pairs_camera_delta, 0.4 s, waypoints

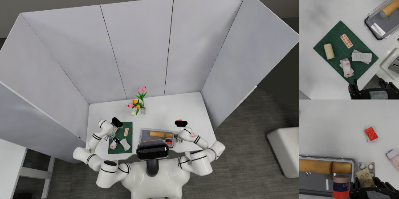R 251 326 1383, 1 31 95, 100 3 -2, 46. L -274 326 1267, 2 51 86, 76 55 -35, 61. Camera 1469, -2 -50 -86

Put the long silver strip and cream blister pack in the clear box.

R: position x=-167 y=-24 z=-12 rotation rx=+0.6 ry=-2.6 rz=+2.9 grip=-6 | L: position x=+0 y=+0 z=+0
